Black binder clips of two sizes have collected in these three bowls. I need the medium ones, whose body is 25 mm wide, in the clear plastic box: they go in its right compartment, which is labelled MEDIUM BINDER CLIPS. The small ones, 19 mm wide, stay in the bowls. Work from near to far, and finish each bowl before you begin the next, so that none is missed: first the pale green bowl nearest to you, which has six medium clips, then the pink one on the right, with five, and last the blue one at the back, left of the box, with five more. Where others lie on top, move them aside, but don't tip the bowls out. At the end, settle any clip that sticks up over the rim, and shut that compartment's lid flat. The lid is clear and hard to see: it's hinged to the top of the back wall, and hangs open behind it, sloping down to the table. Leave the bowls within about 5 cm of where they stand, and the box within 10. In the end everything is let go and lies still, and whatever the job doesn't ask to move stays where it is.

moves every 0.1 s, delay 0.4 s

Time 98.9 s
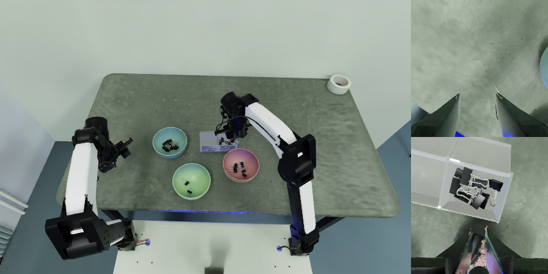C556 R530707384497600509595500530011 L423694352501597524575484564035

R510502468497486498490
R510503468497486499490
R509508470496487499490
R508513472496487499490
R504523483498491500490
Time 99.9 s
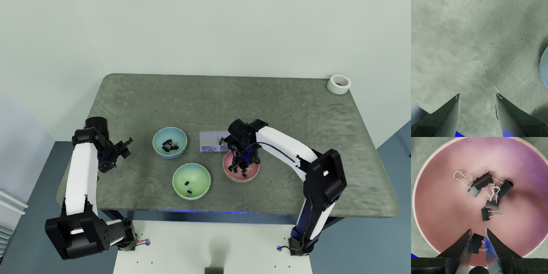C556 R538715357501600499578500562011 L423694352501597524575484564035

R500510501501500501514
R500505500500500501512
R500501500500500500509
hold
hold
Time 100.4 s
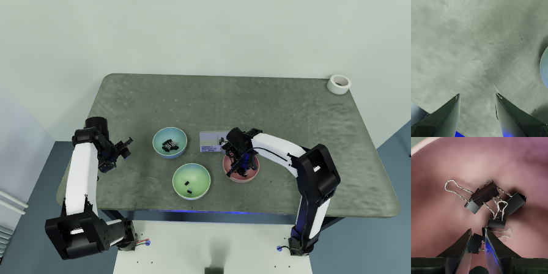C556 R538726357501600499578500563013 L423694352501597524575484564035

hold
R501499499
R501498499
R501486500500500500507
R500473502500500500507
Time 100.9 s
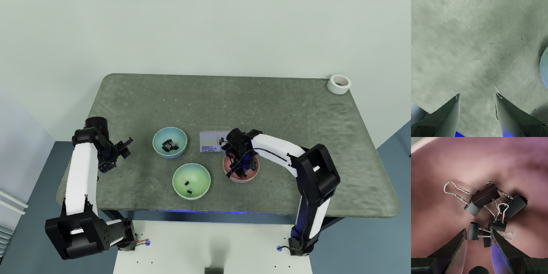C556 R538726357501600500578500563022 L423694352501597524575484564035

R500473503500494500507
R502481502499487499500
R503487503498481499505
R502487505499478499500
R501488506499477500505
R501488506499477500500
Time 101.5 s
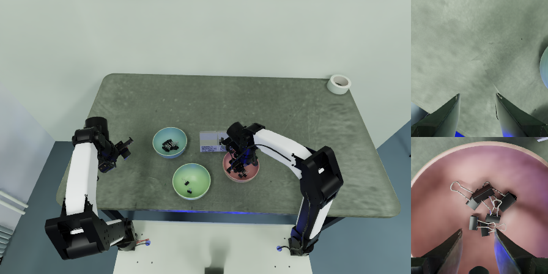C556 R537717359500600500574500567031 L423694352501597524575484564035

R501488506499477499505
R500488506499477499500
R501493503499485500500
R502498500499493500500
R501500499499497500500
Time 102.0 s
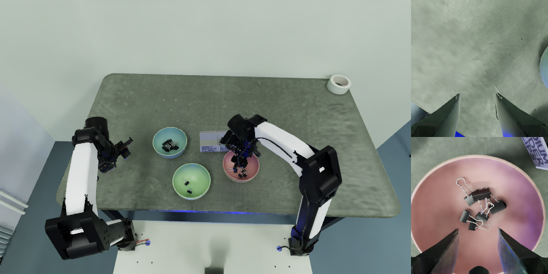C556 R537710363500600501547499588038 L423694352501597524575484564035

hold
hold
hold
R495511502
R489521506
